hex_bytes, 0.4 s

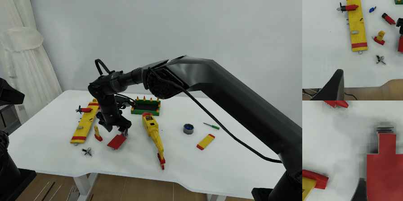R -135 438 477, 8 98 18, 91 0 -41, 67. L -332 167 293, 11 66 74, 99 0 -14, 100. Camera 511, 0 52 85, 100 0 0

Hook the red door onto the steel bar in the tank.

7B97E184C8008008005A6800800800800800800000
